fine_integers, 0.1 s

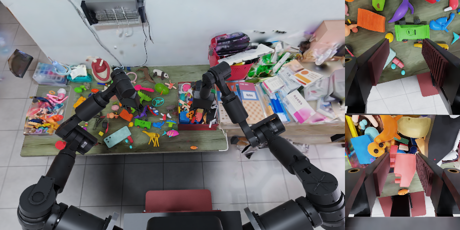R 503 -122 154, 3 1 -100, -19 -98 -2, 37. L 511 223 176, 1 -1 -100, -28 -96 1, 47. Camera 11 16 1253, 41 0 -91, -2 -100 -2
50324,-12227,15395,-31137,2978,-517,3704,51133,22254,17568,31007,-4453,257,4688

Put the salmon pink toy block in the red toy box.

52323,-12408,11946,-31305,3110,-38,0,51149,22236,17576,31004,-4449,264,4781
